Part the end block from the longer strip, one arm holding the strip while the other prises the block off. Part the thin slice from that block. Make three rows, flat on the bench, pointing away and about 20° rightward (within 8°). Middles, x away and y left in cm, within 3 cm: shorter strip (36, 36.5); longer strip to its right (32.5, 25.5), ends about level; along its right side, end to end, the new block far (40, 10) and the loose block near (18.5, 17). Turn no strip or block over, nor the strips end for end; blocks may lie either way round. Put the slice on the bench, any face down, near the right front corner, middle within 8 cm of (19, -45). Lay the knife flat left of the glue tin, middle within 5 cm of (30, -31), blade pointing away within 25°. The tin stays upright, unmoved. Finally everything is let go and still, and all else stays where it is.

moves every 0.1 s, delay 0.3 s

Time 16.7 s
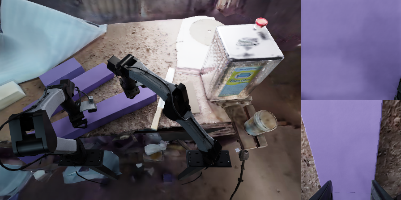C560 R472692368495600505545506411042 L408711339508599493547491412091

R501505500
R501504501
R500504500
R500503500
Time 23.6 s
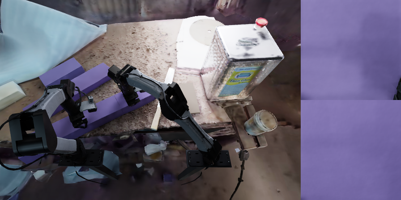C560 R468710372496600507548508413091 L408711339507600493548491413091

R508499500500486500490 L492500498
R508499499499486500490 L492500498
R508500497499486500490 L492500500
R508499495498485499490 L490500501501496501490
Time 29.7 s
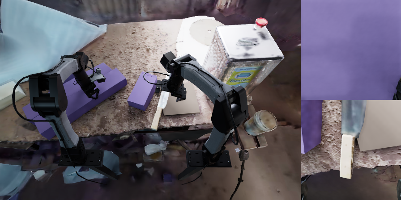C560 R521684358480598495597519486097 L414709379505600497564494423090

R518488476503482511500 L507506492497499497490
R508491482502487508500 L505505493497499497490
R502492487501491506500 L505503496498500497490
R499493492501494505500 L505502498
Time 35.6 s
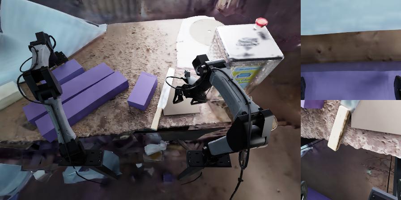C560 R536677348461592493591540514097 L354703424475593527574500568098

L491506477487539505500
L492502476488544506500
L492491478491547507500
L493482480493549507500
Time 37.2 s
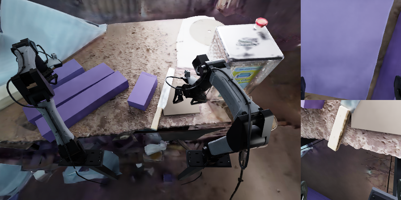C560 R536677349461592493591540514097 L351703400492599507573510432098

L493484496503502503500
L493485497503501503500
L493485497503501503500
L494486498503501503500
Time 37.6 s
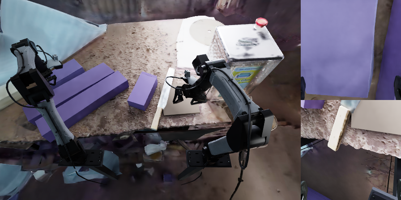C560 R536677349461592493591540514097 L351702400492599506566510425098

L496491500502500502500
L498498501
L499503502
L499503502
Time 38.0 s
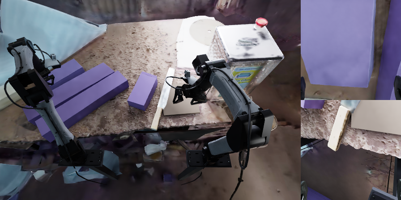C560 R536677349461592493591540514097 L350699398490599508565513425098

L499503502
L499503502
L499503501
L499503501
L499503501
L500503501
L500503501
L495502505500499500500
L491502508500497500500
L492503506499497500500
L498506498497497498500
L503507492496498498500
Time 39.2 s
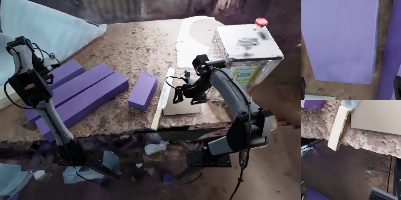C560 R536677349461592493591540514097 L349697400488599510565515425098

L503505493496499498500
L503505495497499498500
L503505495497499498500
L502505497
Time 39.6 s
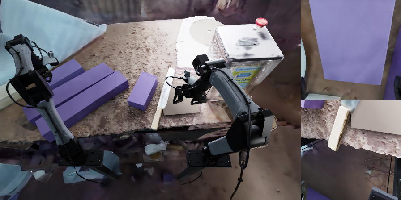C560 R536677349461592493591540514097 L347697402488599511566517426098

L501504498
L500503499
hold
hold
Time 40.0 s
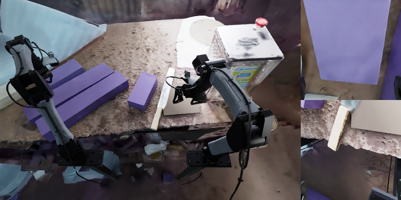C560 R536677349461592493591540514097 L347698401489599509566514427098

L500498501
hold
hold
hold
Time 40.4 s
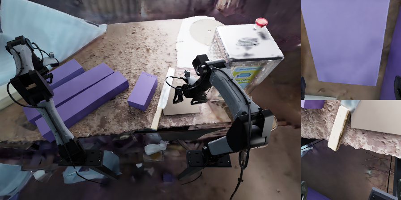C560 R536677349461592493591540514097 L347698401489599508567513427098

L499505499
L499511498
L499519498
L499519500
L497511505504501502500
L496504507505501503500
L494498510507501504500
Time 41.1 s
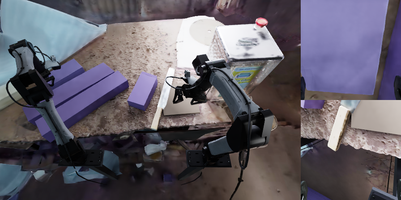C560 R536677349461592493591540514097 L348705399492600504567509427098

L493496510507501505500
L491495512508501506500
L490495513509501507500
L491494512508501506500
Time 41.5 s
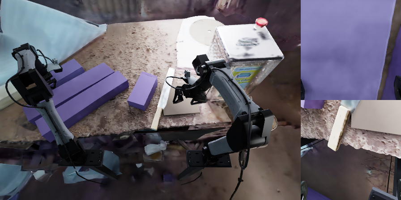C560 R536677349461592493591540514097 L348709399491600504567509427098

L493494510507501506500
L495497507505501503500
L497500505503501502500
L497500504502502501500
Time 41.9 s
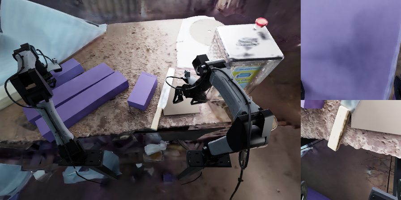C560 R536677349461592493591540514097 L345710401487599509567516427098

L498500504501501500500
L498502504500501499500
L498504504499501498500
L500507501497501497500
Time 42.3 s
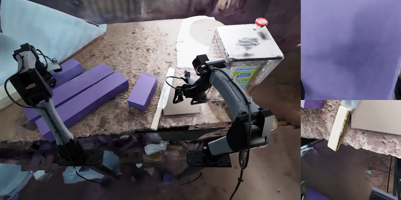C560 R536677349461592493591540514097 L345710402486598510567517428098

L502508499496502496500
L502508498496502495500
L503508498495502495500
L503509497495501494500
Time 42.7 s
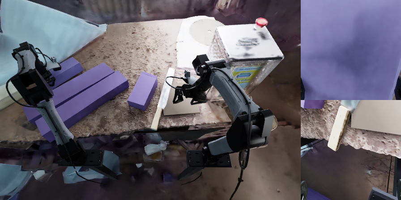C560 R536677349461592493591540514097 L344710404486598510567517428098

L504509497495501494500
L505510496495501494500
L506510495496502493500
L506510495497502494500
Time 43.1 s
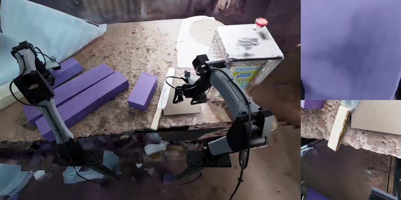C560 R536677349461592493591540514097 L343710404489599507567513427098

L506510495497502495500
L506510495497502495500
L506510495497501496500
L506509495497501496500
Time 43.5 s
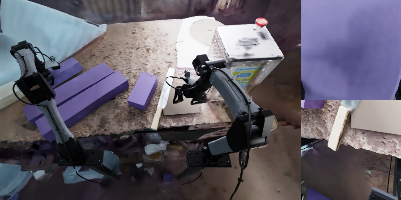C560 R536677349461592493591540514097 L343710404491599506568511427098

L506509495497501497500
L505509495497501497500
L505508496497501497500
L505507496497501497500
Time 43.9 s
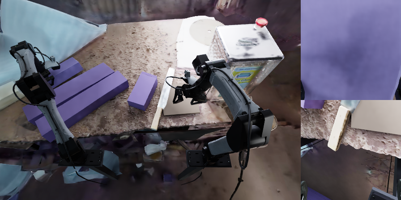C560 R536677349461592493591540514097 L343710404492599506567510427098

L505507496497500497500
L505507496497500497500
L505507496497500498500
L505507496497500498500
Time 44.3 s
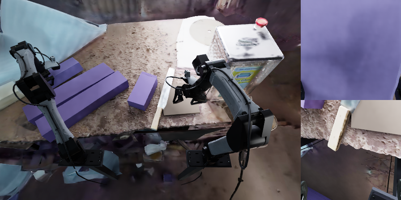C560 R536677349461592493591540514097 L343710404492600506567510426098

L505507496497500498500
L505507496498500498500
L505507496497500498500
L505507496497500498500
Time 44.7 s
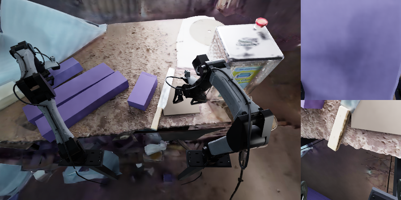C560 R536677349461592493591540514097 L343710404492600506567510426098

L505507496497500498500
L505507496497500498500
L505499496498500498500
L505491496500500499500
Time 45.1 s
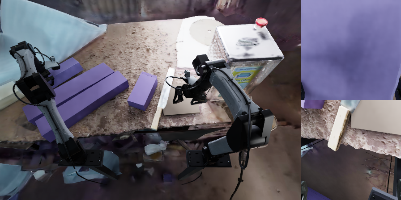C560 R536677349461592493591540514097 L343710404492600506567510426098

L505482496501500500500
L505474496502500501500
L505467497503500502500
L506460498504500503500
L506459501505499505500
L505458504506498507500
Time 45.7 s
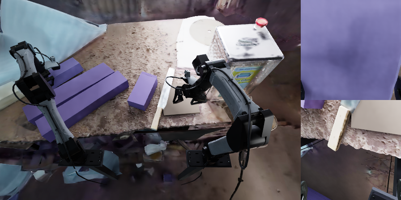C560 R536677349461592493591540514098 L344710403493600505567509426098

L501459505506498508500
L499461506507498508500
L497462508507498508500
L496462508508499508500
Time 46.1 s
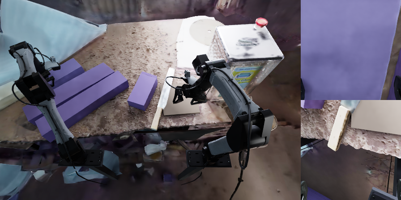C560 R536677349461592493591540514098 L346709401496600503568505426098

L495462509508499508500
L494464510509499509500
L493464510509499509500
L492468510509499508500
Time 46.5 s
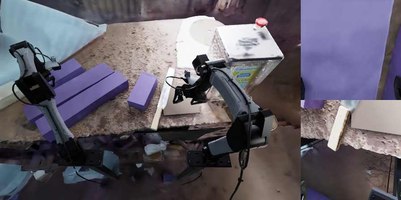C560 R536677349461592493591540514098 L347708400496600501568503427098

L491476509507499506500
L492489507505499504500
L495499504
L499508499
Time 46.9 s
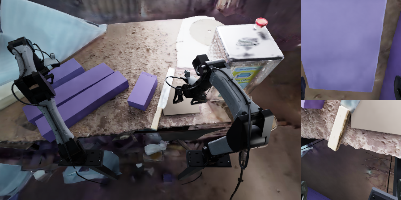C560 R536677349461592493591540514098 L347700402492599505568510427098

L500506499
L500502500
hold
hold
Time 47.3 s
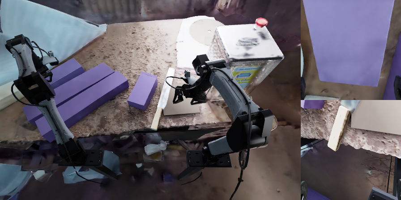C560 R536677349461592493591540514098 L346699403489599508568513428098

hold
L502504500
L504508500500502500500
L504514500
L501515502
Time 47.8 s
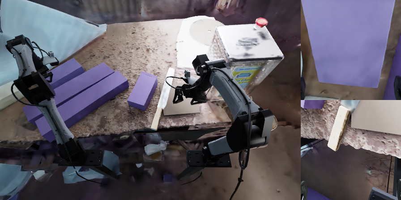C560 R536677349461592493591540514098 L346699403489599508568513428098

L499514504
L498512506
L495507509504501502500
L494502510505501503500
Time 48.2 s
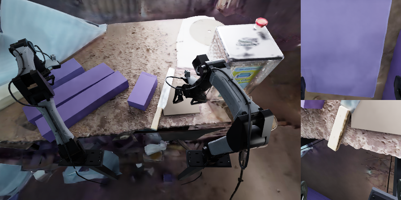C560 R536677349461592493591540514098 L347705401491599505568510427098

L493500511506501504500
L492500510506501505500
L492498509505501505500
L492497509505501505500
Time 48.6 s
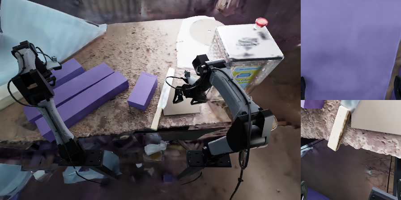C560 R536677349461592493591540514098 L346708403489599508568513428098

L494497507504501504500
L496498504503501503500
L497497504502501502500
L497497503
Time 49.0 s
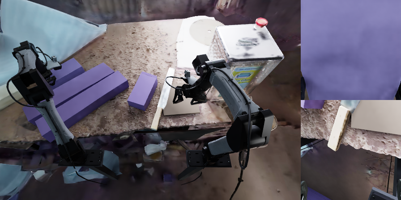C560 R536677349461592493591540514098 L344709405486598512567518428098

L497497503
L498497503
L498497503
L498497502
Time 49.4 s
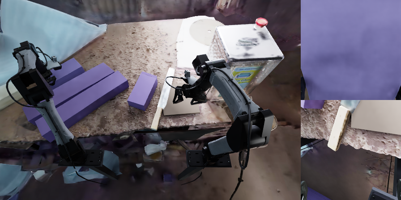C560 R536677349461592493591540514098 L344709405485598513567519428098

L499498502
L499498501
L499498501
L500498501
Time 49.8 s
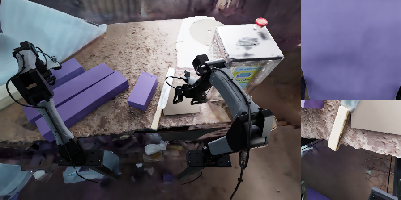C560 R536677349461592493591540514098 L344709405484598513566520428098

L500498501
hold
hold
hold
hold
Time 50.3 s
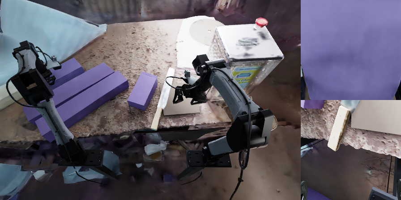C560 R536677349461592493591540514098 L343708406484598514566521428098

hold
L501504499499500499500
L501507499498500498500
L501508499497500498500
L502510498497500497500
L503517496494500496500
L504524494492500494500
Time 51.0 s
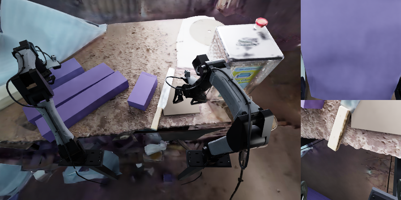C560 R536677349461592493591540514098 L343707406483597515566522428098

L505526494492501493500
L507531491490501492500
L509533490489501491500
L509532491490501491500
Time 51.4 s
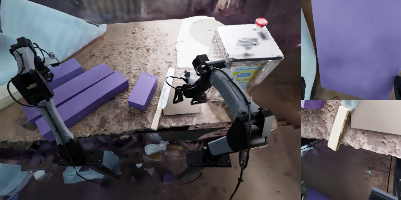C560 R536677349461592493591540514098 L342703408482597517566525429098

L509530491491501490500
L510529490491500490500
L509529491492500490500
L509529490492500491500
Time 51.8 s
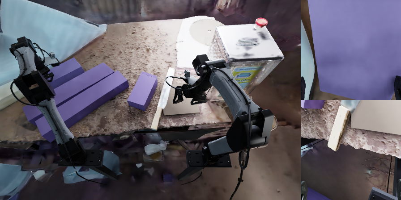C560 R536677349461592493591540514098 L342705408484598514566521427098

L509529489493500492500
L508529490493500492500
L507528490493500492500
L507524491494500493500
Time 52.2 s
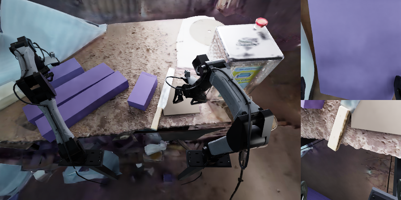C560 R536677349461592493591540514098 L342705409486598513566519427098

L506521492495500495500
L503510496498500498500
L502505497
L502499497
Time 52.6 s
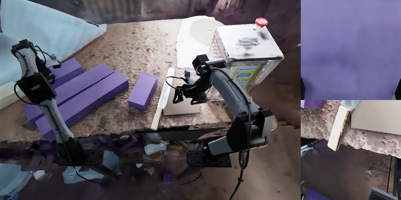C560 R536677349461592493591540514098 L344710407491599509566513426098

L502498497
L502498497
L502497497
L501496497
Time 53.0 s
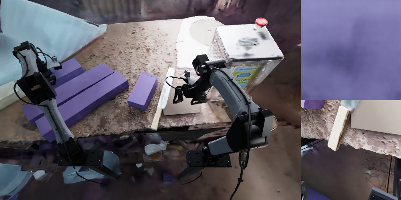C560 R536677349461592493591540514098 L344713407492599508566512426098

L501495498
L500494499
L500493500
L499493501
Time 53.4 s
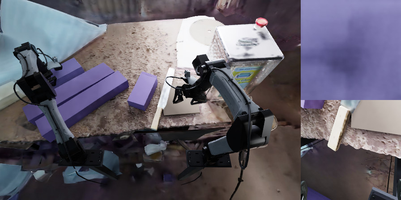C560 R536677349461592493591540514098 L344714406492599507567510426098

L498493503
L497493505
L497493505
L497493505
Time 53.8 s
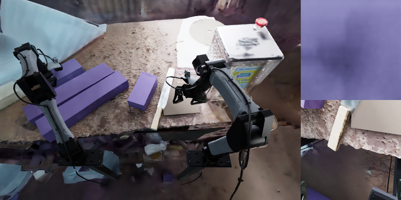C560 R536677349461592493591540514098 L345714405494600505567508426098

L497493505502500502460
L497493505502500502460
L497495505502500502460
L498502503501500501460
L499505501500500500460
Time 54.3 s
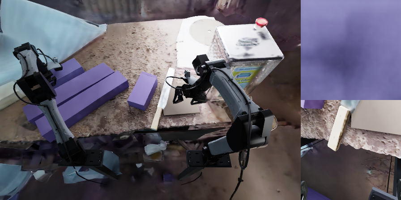C560 R536677349461592493591540514098 L345712405494600506567509426093

L499505501
L499505501
L500494500501500501490
L500483499502500501490
L501462498505500503490
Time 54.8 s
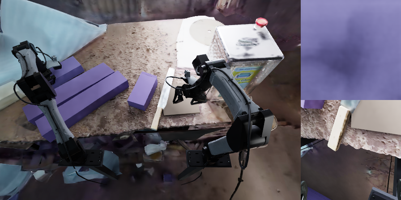C560 R536677349461592493591540514098 L344711406493599507567510426093

L501442498508500505490
L510433489506499503490
L519435480502499501490
L538459462495498497490
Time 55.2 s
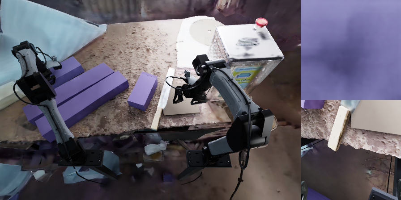C560 R536677349461592493591540514098 L345709406492599508567512426093

L553481447490497494490
L565496437491496495490
L563495445499495500490
L559495450504494503490
